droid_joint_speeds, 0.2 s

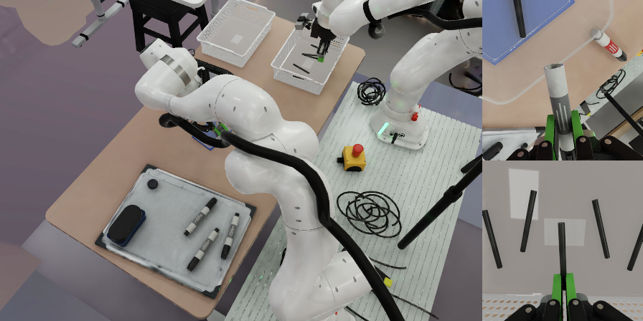R joints -12 -29 7 -164 5 134 -15, 335 -448 54, 1 1 -100, 10 -99 0, 6. L joints -38 36 18 -74 -27 73 18, 470 77 117, -63 -5 -78, -44 -80 40, 19. Camera 50 710 1151, 26 -46 -85, -87 -49 0

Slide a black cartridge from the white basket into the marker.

[0.05, -0.30, 0.00, 0.25, 0.00, -0.54, 0.05, 1.00, 0.01, -0.71, -0.01, -1.09, -0.28, 0.81, 0.45, 1.00]
